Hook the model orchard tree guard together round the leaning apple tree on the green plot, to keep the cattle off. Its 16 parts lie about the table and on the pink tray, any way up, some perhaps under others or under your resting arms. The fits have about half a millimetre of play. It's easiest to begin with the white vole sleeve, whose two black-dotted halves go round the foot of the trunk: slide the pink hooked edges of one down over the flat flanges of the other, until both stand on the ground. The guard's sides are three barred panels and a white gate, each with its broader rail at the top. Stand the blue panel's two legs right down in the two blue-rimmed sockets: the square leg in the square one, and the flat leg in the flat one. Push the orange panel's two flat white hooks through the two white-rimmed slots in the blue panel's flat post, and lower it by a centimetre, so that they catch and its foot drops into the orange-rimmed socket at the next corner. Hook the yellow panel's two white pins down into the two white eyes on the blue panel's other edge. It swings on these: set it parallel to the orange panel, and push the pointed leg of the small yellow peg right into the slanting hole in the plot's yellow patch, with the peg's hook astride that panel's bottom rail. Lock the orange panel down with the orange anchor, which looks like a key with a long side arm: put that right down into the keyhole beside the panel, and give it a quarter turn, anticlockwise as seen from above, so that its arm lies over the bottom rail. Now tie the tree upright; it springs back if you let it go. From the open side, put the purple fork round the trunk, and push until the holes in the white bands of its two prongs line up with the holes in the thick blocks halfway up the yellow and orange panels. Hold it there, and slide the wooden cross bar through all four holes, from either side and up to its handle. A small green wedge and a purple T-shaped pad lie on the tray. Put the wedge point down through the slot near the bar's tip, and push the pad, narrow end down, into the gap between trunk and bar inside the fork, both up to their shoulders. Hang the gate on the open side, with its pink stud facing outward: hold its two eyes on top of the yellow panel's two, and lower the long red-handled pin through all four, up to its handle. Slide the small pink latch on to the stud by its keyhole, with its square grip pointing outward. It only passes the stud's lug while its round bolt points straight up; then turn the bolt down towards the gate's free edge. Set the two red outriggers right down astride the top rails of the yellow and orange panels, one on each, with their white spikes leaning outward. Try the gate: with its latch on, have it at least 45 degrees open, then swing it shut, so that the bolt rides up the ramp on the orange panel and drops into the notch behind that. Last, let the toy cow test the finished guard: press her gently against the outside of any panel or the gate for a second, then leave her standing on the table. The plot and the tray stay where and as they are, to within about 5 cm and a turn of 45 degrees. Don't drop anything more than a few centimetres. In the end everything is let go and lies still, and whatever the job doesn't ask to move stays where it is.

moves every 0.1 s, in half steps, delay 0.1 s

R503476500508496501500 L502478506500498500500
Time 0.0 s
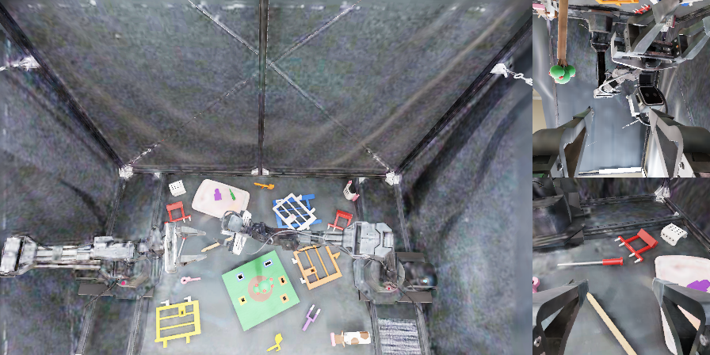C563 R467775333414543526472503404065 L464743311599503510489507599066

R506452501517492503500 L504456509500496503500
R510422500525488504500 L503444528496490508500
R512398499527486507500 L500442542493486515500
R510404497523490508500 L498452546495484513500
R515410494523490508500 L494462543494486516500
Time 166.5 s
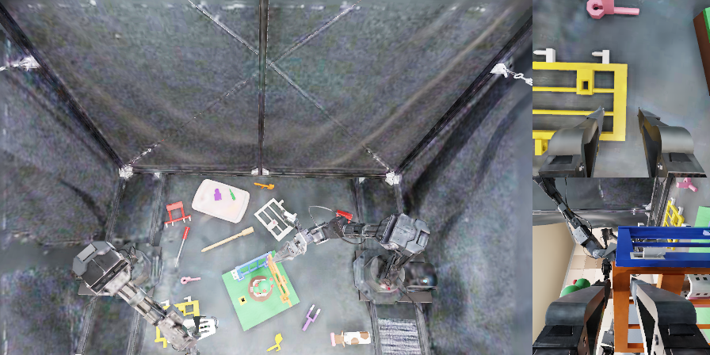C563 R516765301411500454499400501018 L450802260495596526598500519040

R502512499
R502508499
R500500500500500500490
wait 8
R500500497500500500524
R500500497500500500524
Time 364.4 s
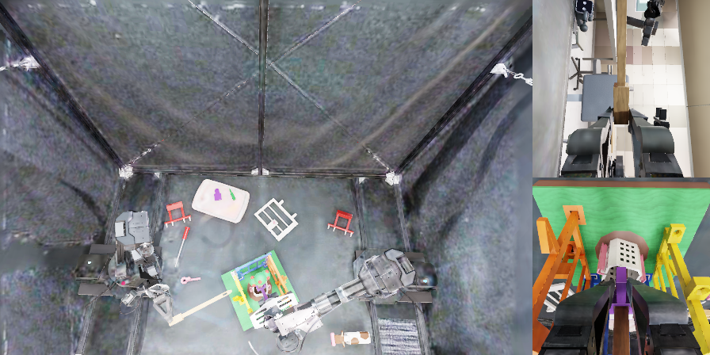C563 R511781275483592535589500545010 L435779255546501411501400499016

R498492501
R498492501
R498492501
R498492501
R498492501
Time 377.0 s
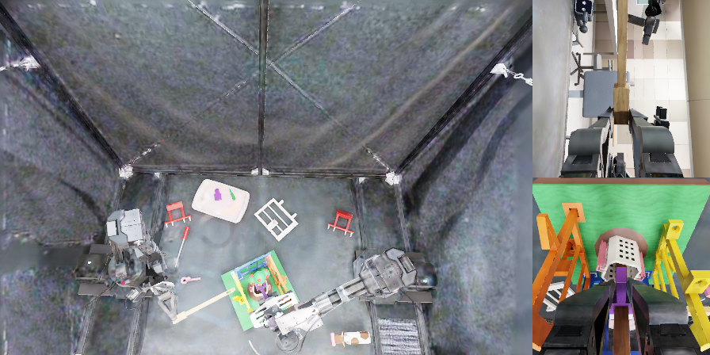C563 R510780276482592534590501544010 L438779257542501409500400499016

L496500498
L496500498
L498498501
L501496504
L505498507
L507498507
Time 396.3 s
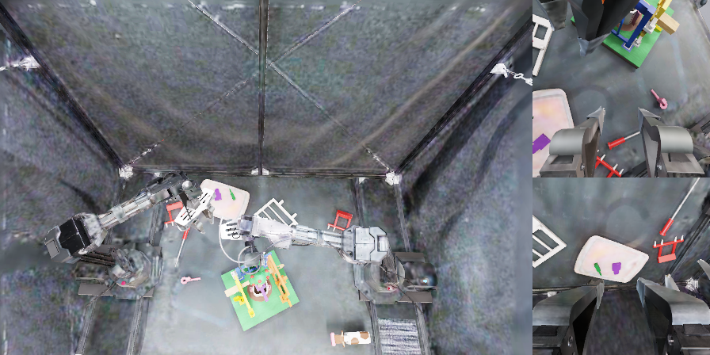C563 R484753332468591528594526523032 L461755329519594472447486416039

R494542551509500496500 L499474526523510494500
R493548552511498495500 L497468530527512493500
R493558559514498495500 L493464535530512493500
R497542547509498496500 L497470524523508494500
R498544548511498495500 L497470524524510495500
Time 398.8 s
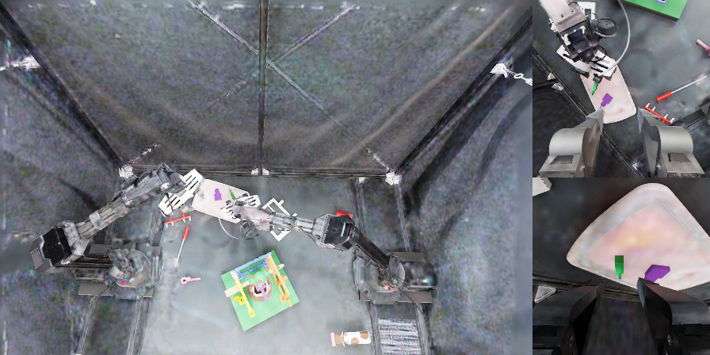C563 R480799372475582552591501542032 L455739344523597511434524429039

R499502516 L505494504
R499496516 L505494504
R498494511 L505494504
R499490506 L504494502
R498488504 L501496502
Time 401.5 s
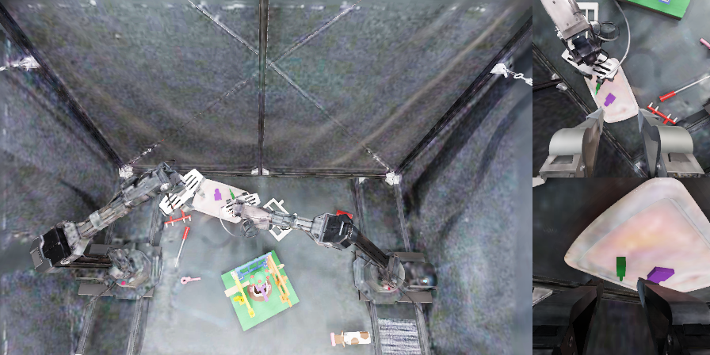C563 R480800374475582551590501543032 L455738344524596513433526430039

R500494500
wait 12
R500508500
R497512502
R497512502
R498520504
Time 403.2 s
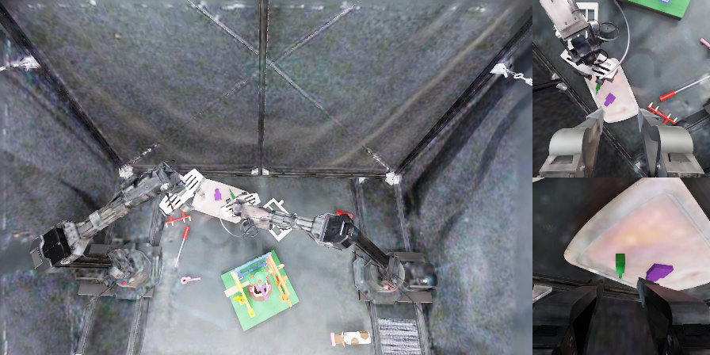C563 R479800374474581552590502543032 L455738344524596513433526430039

R497524507
R499526506
R497530507
R496530508
R497530507
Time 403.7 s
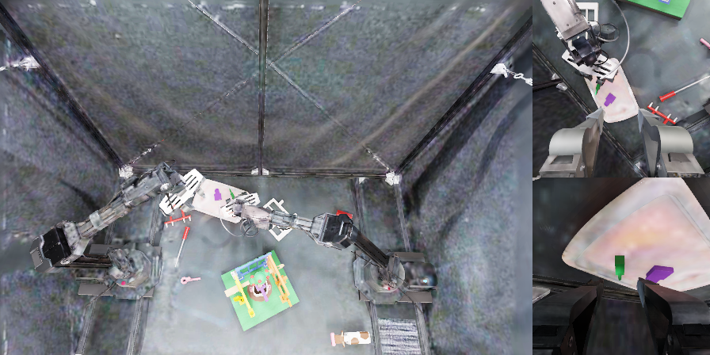C563 R479801375474581552590501544032 L455738344524596513433526430039

R495526511
R495528511
R494524509
R495526511
R494526512
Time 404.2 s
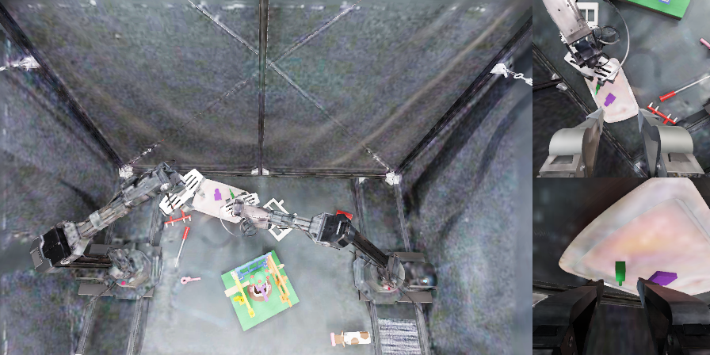C563 R478804376474581552590501543032 L455738344524596513433526430039

R494524509
R495526511
R495526511
R495528511
R495526511
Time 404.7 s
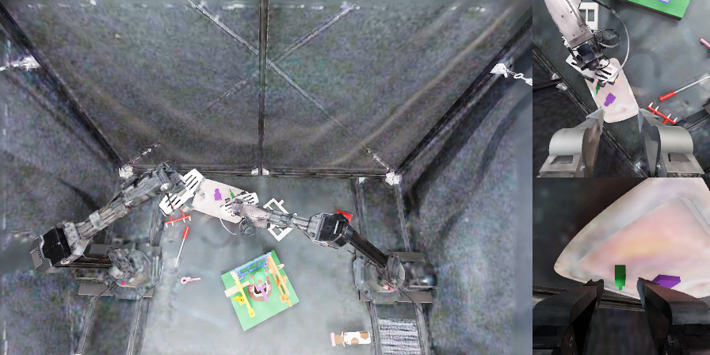C563 R478806377474581552590502543032 L455738344524596513433526430039

R495520506
R498518504
R497516502
R497516502
R498516501
R498514501
R498516501
R498516501
R498514501
R498514501
R498514501
R498514501
R498516501
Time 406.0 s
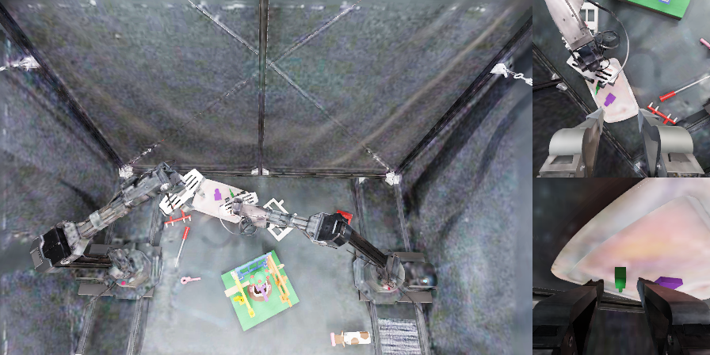C563 R477807378474581552590502543032 L455738344524596513433526430039

R498512501
R498508501
hold
hold
hold
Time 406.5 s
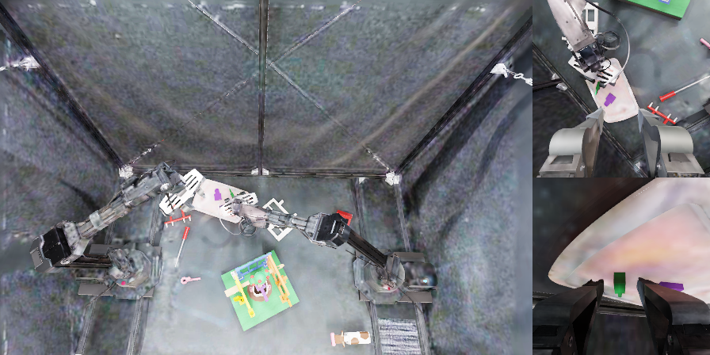C563 R477809378474581552590501543032 L455738344524596513433526430039

R500502500502500499468
R501502502502500499468
R500500500500500500482
R499500498500500500489
R499500498500500500489
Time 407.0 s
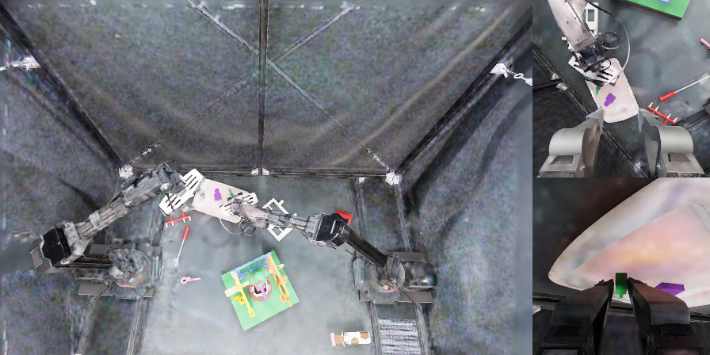C563 R477809378474581552590501543012 L455738344524596513433526430039

R502502499500500500489
R499502498
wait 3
R500478497
R502452499
R510420490492506503490
R513388483487510509490
R526394471479516515490
R536414464471520518490
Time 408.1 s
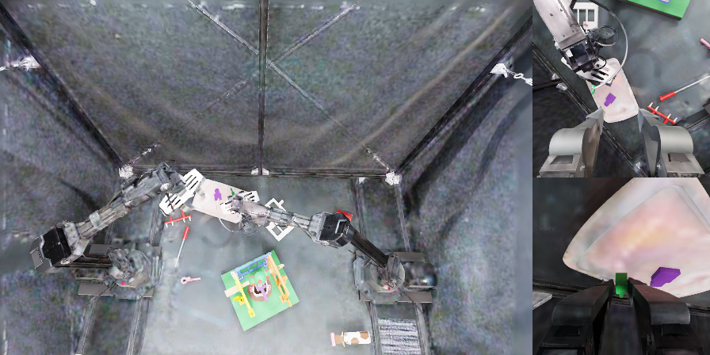C563 R479800376476584548592503540012 L455738344524596513433526430039

R536448464472518513490
R530468473481514508490
R523480481486510505490
R517482483489508505490
R518484484491508504490
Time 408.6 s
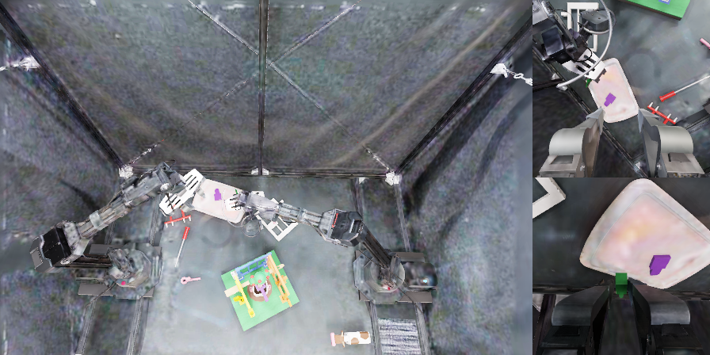C563 R485792370474589537594516529012 L455738344524596513433526430039

R517482486491508504490
R515480487492508506490
R515484490493506505490
R510486493495504503490
R508488497
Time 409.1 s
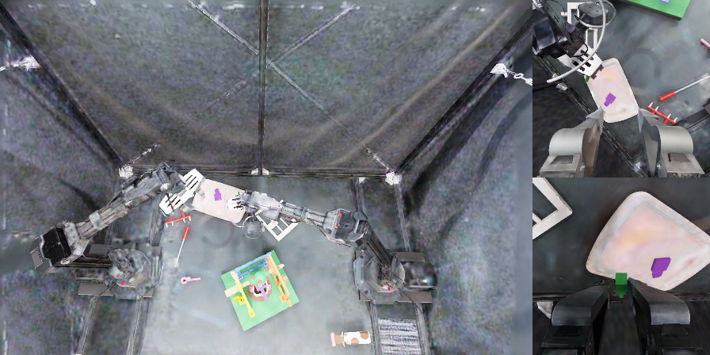C563 R487790367474591533595519524012 L455738344524596513433526430039

R506488498
R506488498
R506488498
R506488498
R504492499
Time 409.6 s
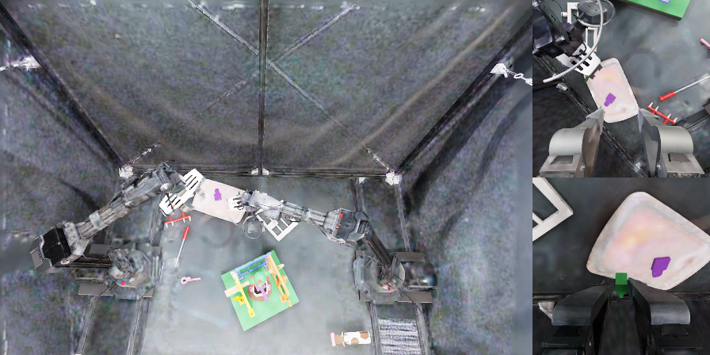C563 R487790367473591533595519524012 L455738344524596513433526430039

R503494498
R503494498
R503494498
R503492498
R503492500
R502492499
R503492500
R502492499
R502492499
R502494499
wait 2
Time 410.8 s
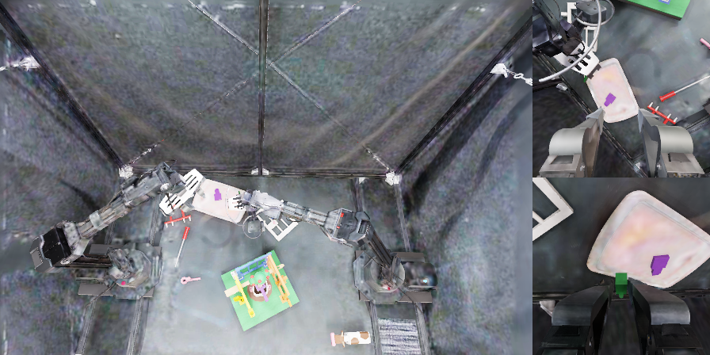C563 R487789367473591533595520523012 L455738344524596513433526430039

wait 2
R509498489494504502490
R518494480488508504490
R520490473485510506490
R522490472482512506490
R531490461476516507490
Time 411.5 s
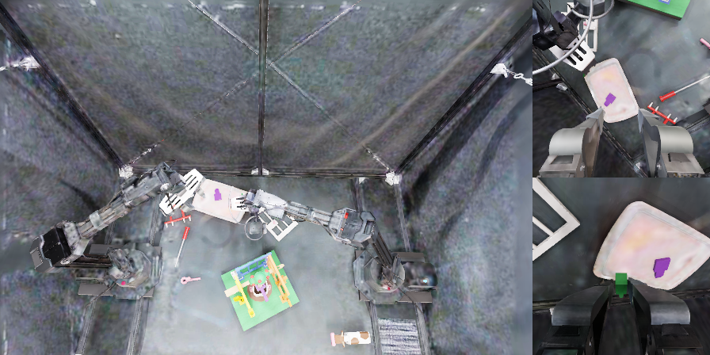C563 R490787364472592528596524517012 L455738344524596513433526430039

R541486451470520509490
R545484443465524510490
R543482440465524510490
R542482438465526510490
R541482436465526510490
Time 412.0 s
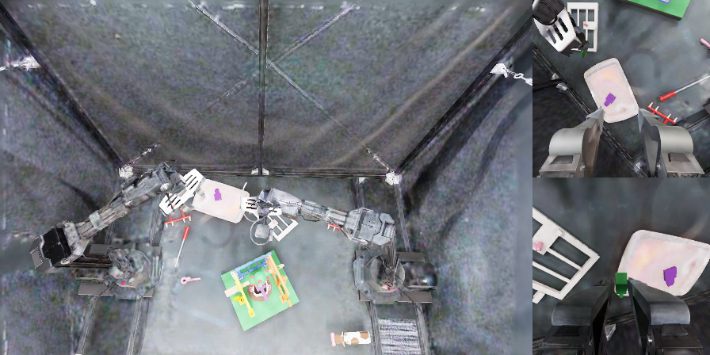C563 R500782352468594510594533491012 L455738344524596513433526430039

R541482436465526510490
R541480436464526511490
R538480436464526511490
R533478437464526511490
R532476438465526510490
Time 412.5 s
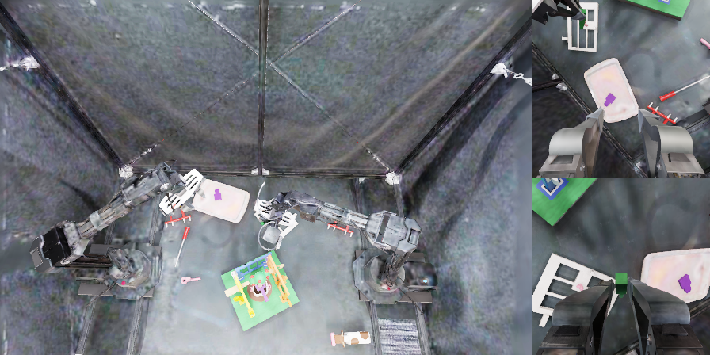C563 R509776339460592494587536467012 L455738344524596513433526430039

R533476437465526510490
R532474438464526511490
R530474439463526510490
R527472441463526510490
R526472440463526510490
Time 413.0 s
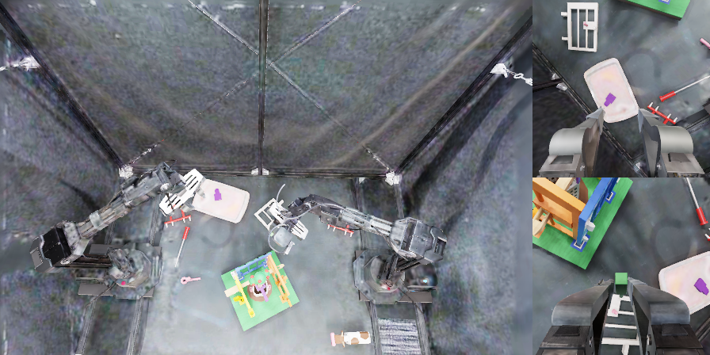C563 R517766324448583480573531439012 L455738344524596513433526430039

R524472441463526510490
R524472444463526510490
R522474445461524511490
R520476446460524509490
R516482450461522508490
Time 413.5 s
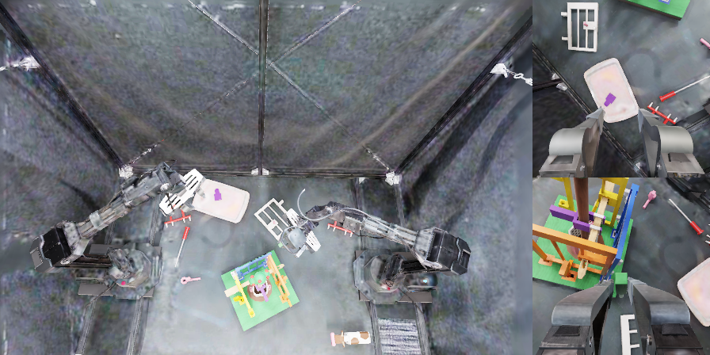C563 R524756312435571471557520420012 L455738344524596513433526430039

R513492456465520506490
R509500464471516504490
R500514473477510502490
R494526477483506500490
R490532480486504498490
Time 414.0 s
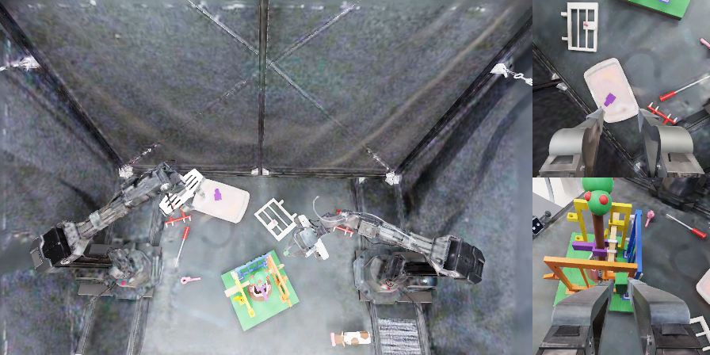C563 R527753305427561468546508412012 L455738344524596513433526430039

R490532480488504497490
R490530480489502498490
R489530481489502498490
R490530480489502498490
R491526484490500497490
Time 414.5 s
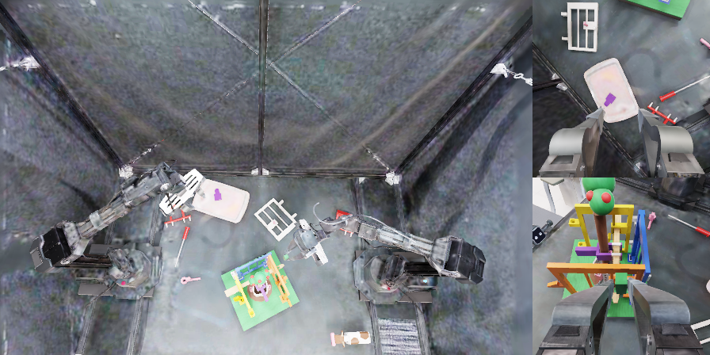C563 R526755303425557467543504410012 L455738344524596513433526430039

R492522489494498495490
R491520491494498495490
R493520493495498493490
R493520493497498495490
R493520493497498495490
R493520493495498493490
R491520491497498495490
R493520490495498493490
R493520490495498493490
R493520493497498495490
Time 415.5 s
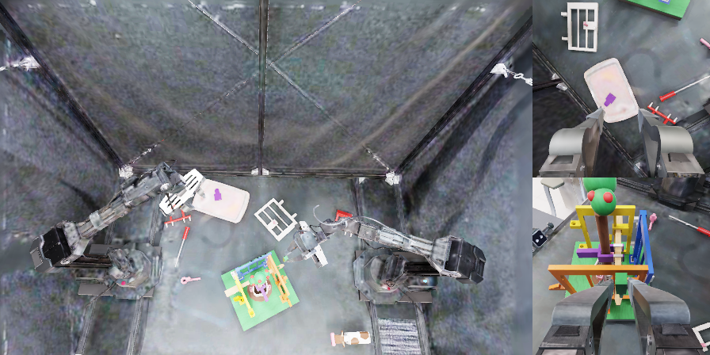C563 R526756302425557467542503409012 L455738344524596513433526430039

R493518493495498496490
R493518493495498496490
R493518493497498495490
R493520493495498493490
R493520493495498493490
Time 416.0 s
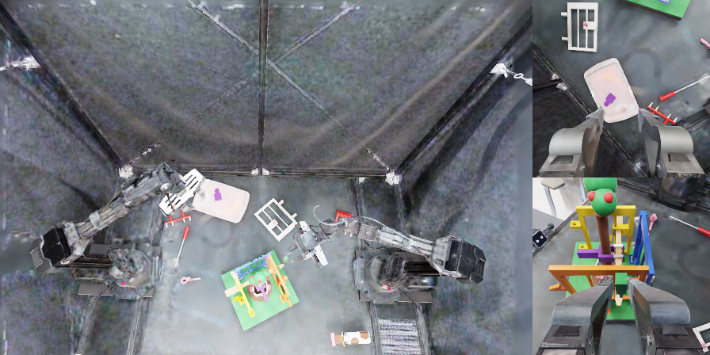C563 R526756302425557467542503409012 L455738344524596513433526430039

R493518493495498493490
R493518493497498495490
R493518493497498495490
R493518493497498495490
R491518494497498495490
R493520493497498495490
R493520493497498495490
R493518493497498495490
R493518493495498496490
R493518493497498495490
R493520493495498493490
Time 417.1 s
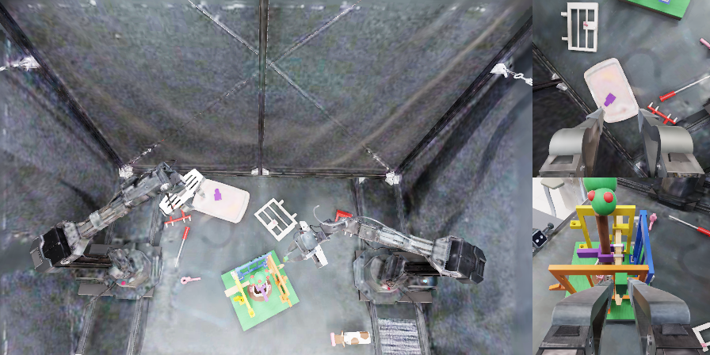C563 R526756302425557467542503409012 L455738344524596513433526430039

R491520494495498493490
R491518494497498495490
R493518493495498493490
R491518494497498495490
R491518494497498495490
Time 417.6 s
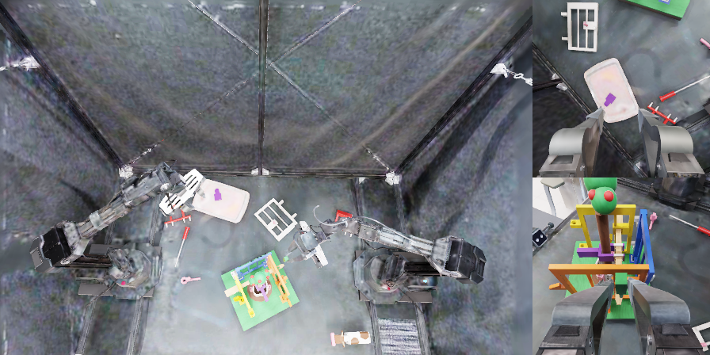C563 R527756302425557467542503409012 L455738344524596513433526430039

R491516494497498495490
R491518491495498496490
R491518494495498496490
R491518494497498495490
R493518493495498493490
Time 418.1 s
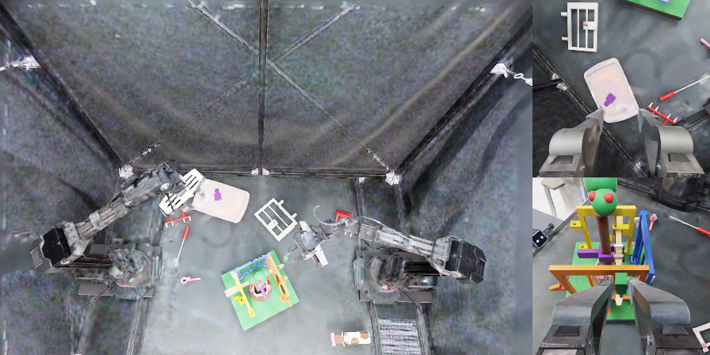C563 R526756302425557467542503409012 L455738344524596513433526430039

R491520494495498493490
R493518493495498493490
R493518493497498495490
R491518494497498495490
R489518495497498495490
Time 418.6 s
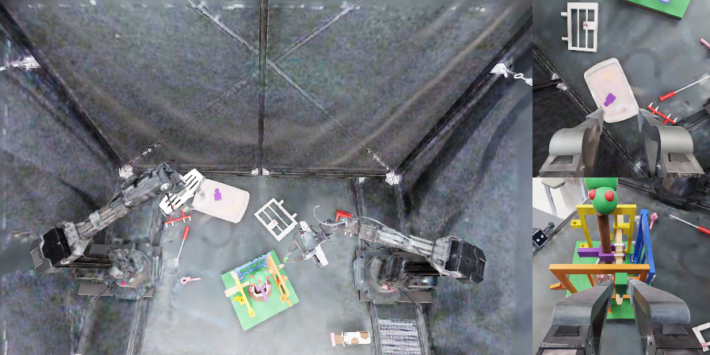C563 R527756302425557467542503409012 L455738344524596513433526430039

R491516494497498495490
R491518494497498495490
R491518494497498495490
R491516494497498495490
R491518494497498495490
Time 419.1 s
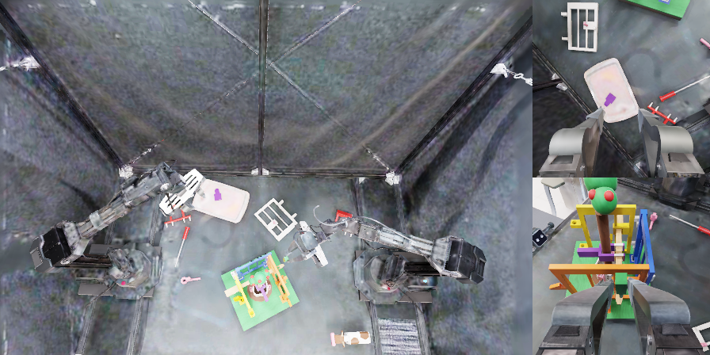C563 R527756302425557467542503409012 L455738344524596513433526430039

R491516494497498495490
R491518494497498495490
R491518494497498495490
R491518494497498495490
R491516494497498495490
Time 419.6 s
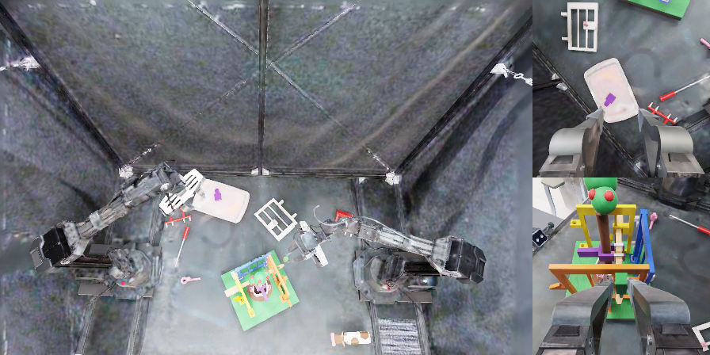C563 R527756302425557467542503409012 L455738344524596513433526430039

R491518494497498495490
R491518494495498496490
R490518493495498496490
R491518494497498495490
R491518494495498493490
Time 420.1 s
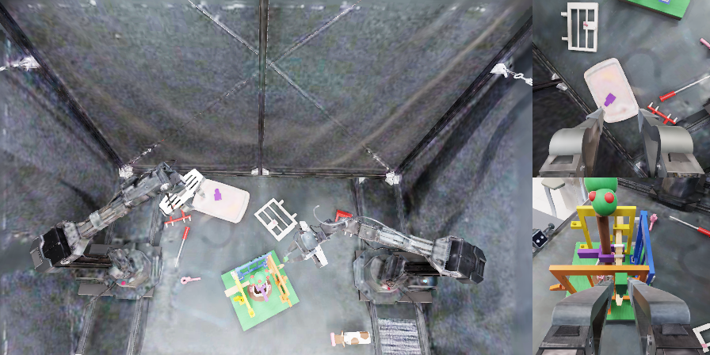C563 R526756302425557467542503409012 L455738344524596513433526430039

R491520494495498493490
R493520493495498493490
R491520494497498495490
R491518494497498495490
R491518494497498495490
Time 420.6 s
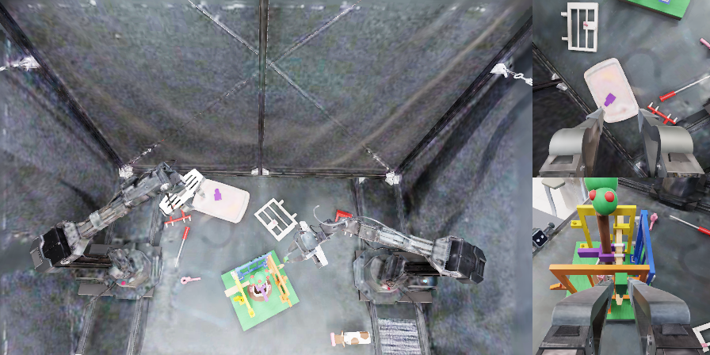C563 R527756302425557467542503409012 L455738344524596513433526430039

R491518494497498495490
R491518494497498495490
R491518494497498495490
R491518494497498495490
R491518494497498495490
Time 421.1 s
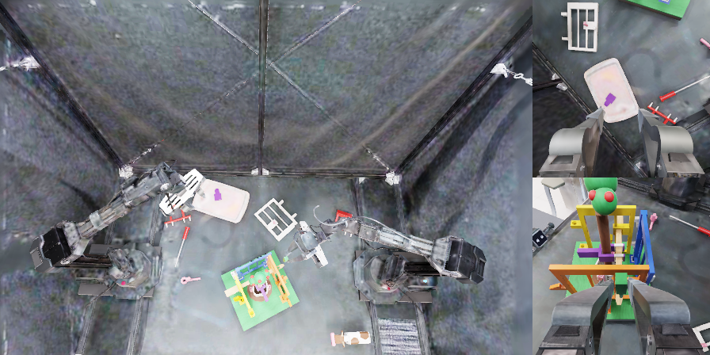C563 R526756302425557467542503409012 L455738344524596513433526430039

R494514495497498495490
R493506497
R496502498
hold
R496498498
